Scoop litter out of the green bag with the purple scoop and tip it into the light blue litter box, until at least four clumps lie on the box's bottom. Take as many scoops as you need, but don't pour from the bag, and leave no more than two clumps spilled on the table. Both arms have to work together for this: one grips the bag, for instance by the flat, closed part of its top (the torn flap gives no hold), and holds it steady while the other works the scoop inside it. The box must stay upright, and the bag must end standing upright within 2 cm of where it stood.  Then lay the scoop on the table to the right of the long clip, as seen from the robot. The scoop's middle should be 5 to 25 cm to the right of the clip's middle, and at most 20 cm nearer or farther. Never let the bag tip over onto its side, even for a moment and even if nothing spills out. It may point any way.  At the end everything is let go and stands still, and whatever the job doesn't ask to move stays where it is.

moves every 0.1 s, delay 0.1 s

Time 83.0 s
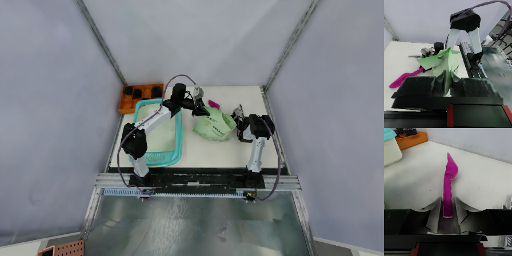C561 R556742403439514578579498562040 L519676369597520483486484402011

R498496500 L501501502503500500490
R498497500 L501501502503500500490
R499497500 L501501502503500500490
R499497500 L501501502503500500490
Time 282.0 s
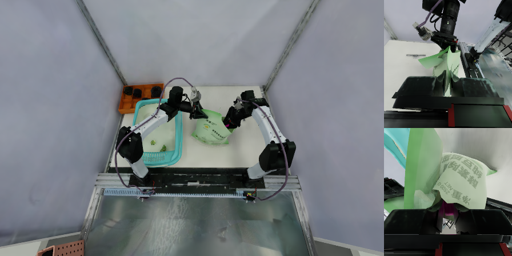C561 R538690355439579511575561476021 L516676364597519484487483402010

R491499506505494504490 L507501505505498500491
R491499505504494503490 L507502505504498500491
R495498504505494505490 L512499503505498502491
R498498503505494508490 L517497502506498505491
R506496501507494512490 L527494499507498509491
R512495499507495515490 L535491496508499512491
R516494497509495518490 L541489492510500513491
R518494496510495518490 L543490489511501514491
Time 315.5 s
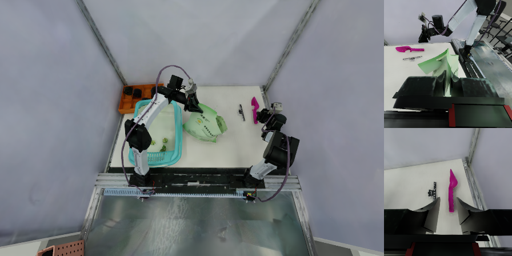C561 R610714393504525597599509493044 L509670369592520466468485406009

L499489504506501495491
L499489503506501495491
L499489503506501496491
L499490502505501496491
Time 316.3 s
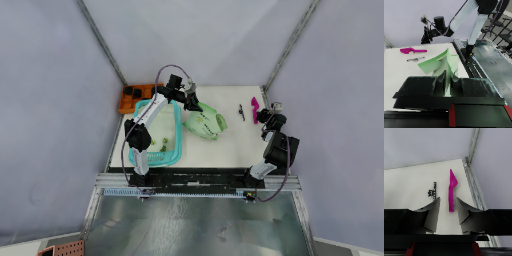C561 R610714393504525597599509493044 L509670371592519467469490406009

L500492496501502498491
L500494496
L500499496
L500501496
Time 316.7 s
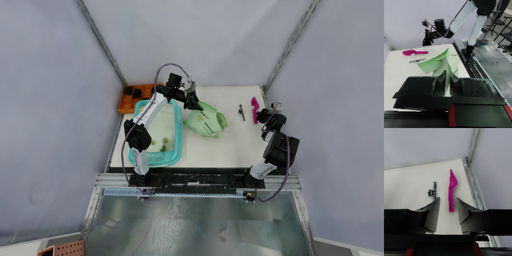C561 R610714393504525597599509493044 L509668371593519467468493405009

L500501496
L500501496
L500501497
L500500497
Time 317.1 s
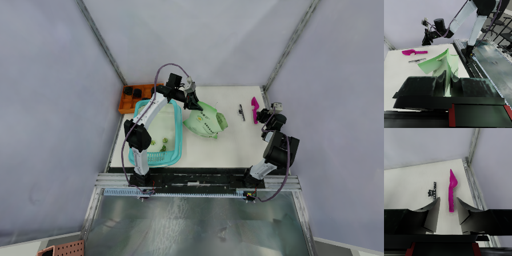C561 R610714393504525597599509493044 L509668371592519467468492406009

L500500497
L500500497
L501500497
L500500498
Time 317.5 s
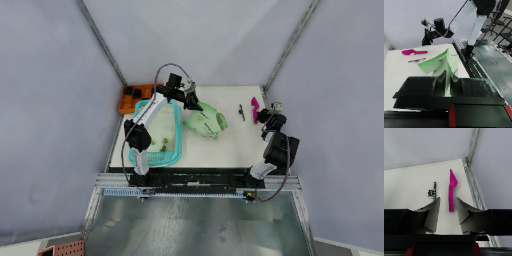C561 R610714393504525597599509493044 L509668371592519467468492406009

L501500498
L501500497
L502500495
L504499492
L505498490
L505493488
L506488485
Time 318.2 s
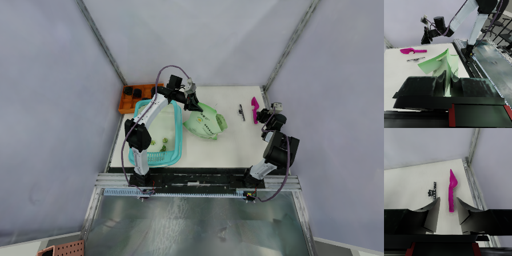C561 R610714393504525597599509493044 L509671371592519467468490406009

L507491484
L506493484
L504497488
L502500492
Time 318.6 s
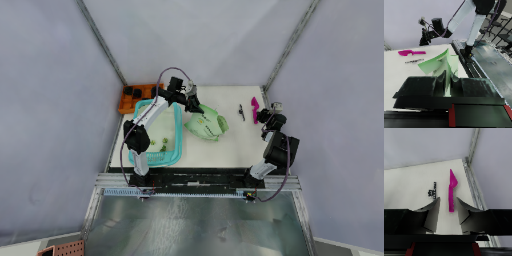C561 R610714393504525597599509493044 L511671368592517465466491406009

L502503495
L502505496
L502506497
L502507498500497503492
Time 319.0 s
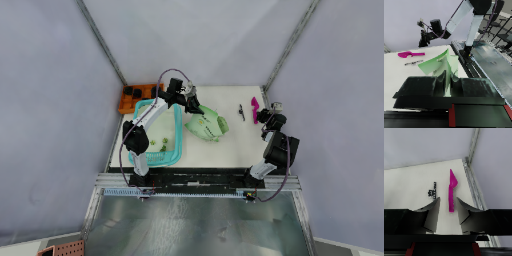C561 R610714393504525597599509493044 L511671367592515464465493407009

L502507499500497503491
L502507499499496504491
L503507500499496504491
L502507500499496505492
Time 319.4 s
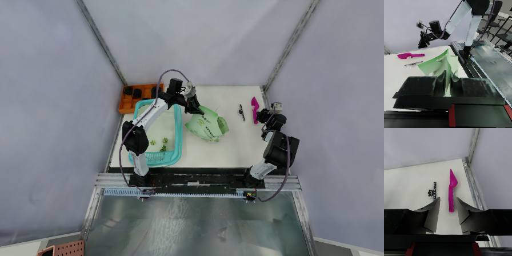C561 R610714393504525597599509493044 L511671366592514463464493407009

L502507500499496505492
L502507500499496505492
L502507500499496505492
L502507501499496504492
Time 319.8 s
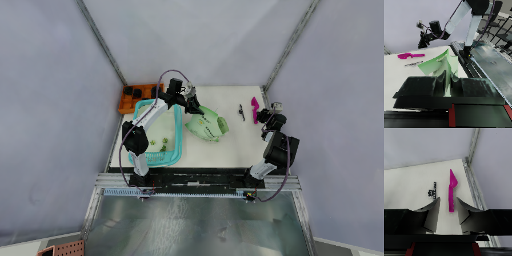C561 R610714393504525597599509493044 L511671366592514463464494407009

L501507502498496504492
L500507504498497504492
L500507505497497504492
L500507506497497503492
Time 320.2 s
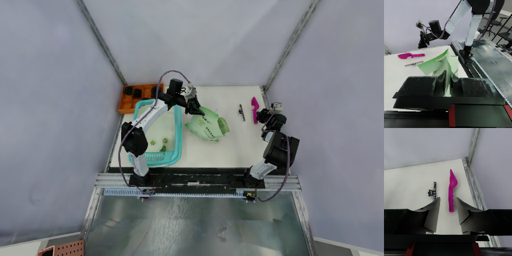C561 R610714393504525597599509493044 L511670365592515464465495407009

L500507505497497503492
L499508506498497503492
L498509506498498503492
L496511507498498502492
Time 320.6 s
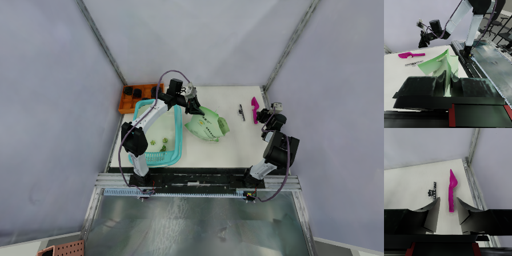C561 R610714393504525597599509493044 L511670365592516465465494406009

L494514508498498502492
L491515511498498502492
L489516512498498502492
L488517513
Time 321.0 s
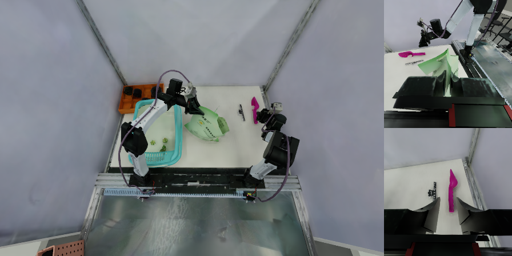C561 R610714393504525597599509493044 L510671366593517466467493406009

L488517514
L489517515
L489517516
L488517516500500499491
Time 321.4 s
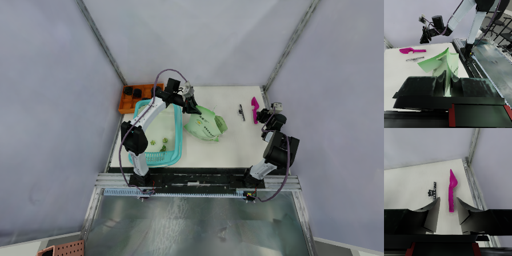C561 R610714393504525597599509493044 L507672368593519468469491405009

L488517515
L489516514501501497491
L490515515501502497491
L493514513501502496491
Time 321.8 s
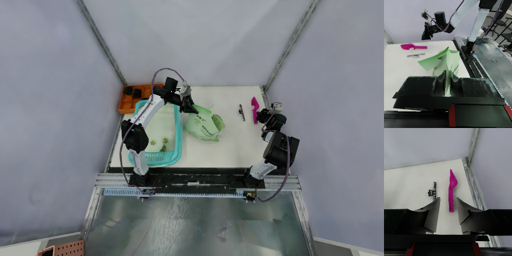C561 R610714393504525597599509493044 L503674371593521470471489405009

L495513511501502495492
L498511508502503495492
L499510508502503495492
L501510508502503495492
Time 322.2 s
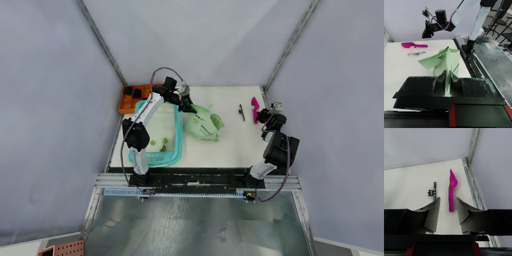C561 R610714393504525597599509493044 L501675372593521470471489405009

L501509508501502495492
L501509508501502495492
L501509509501502495492
L502509507501502495492
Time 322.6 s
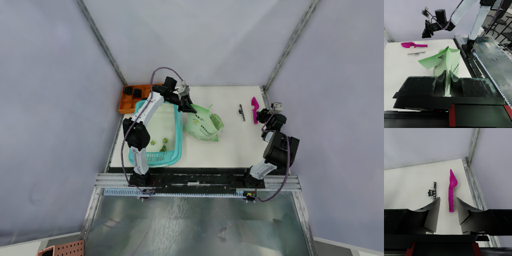C561 R610714393504525597599509493044 L501675373593521469471489405009

L503508506502502496492
L503507504503501498492
L502507504
L501507504
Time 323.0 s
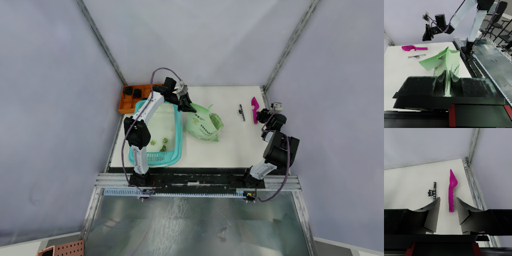C561 R610714393504525597599509493044 L501675374593515468469490405009

L501507503
L500507502501499503492
L500507502500499503492
L500507502500499503492
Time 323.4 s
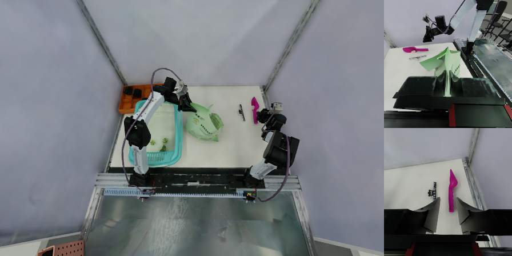C561 R610714393504525597599509493044 L501675374593514467468493405009

L500507501500499503492
L500507501499499503492
L500507501499499503492
L500507501499499503492
L500507501499499503492
L500507501499499503492
L500506501499499503492
L500506501499499503492
L500506501499499503492
L500506501499499503492
L500506501499499503492
L500506501499499503492
L500506501499499503492
L500506501499499503492
L500506501499499503492
L500504501499499503540
L500503501499499503540
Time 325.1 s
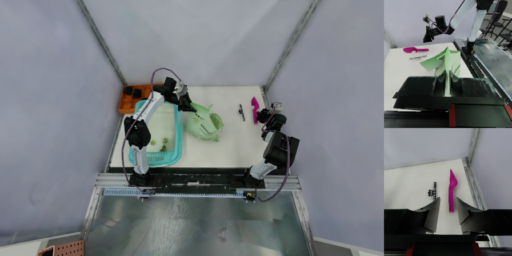C561 R610714393504525597599509493044 L501676374593515468468493405011

L500500500498499502537
L498490497498499500505
L494482496
L491481495497499498500
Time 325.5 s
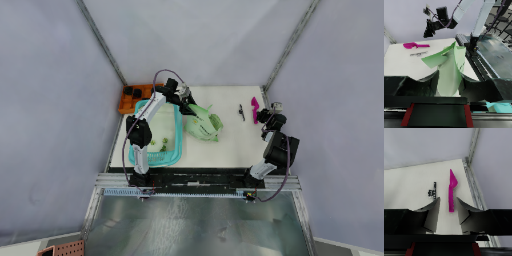C561 R610714393504525597599509493044 L502681376593520469470494405050

L483474498498497499500
L476467501498495500500
L469459505498492500500
L461457508497489500500
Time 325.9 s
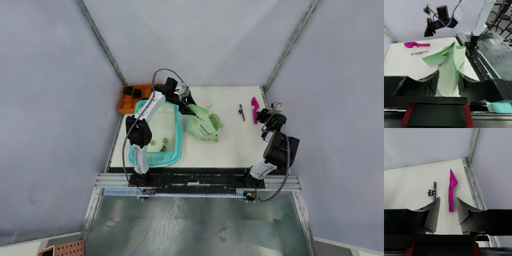C561 R610714393504525597599509493044 L500679377593522471471495404050

L456459509495486500500
L454455508496485500500
L455450507499485499500
L456444505501485499500
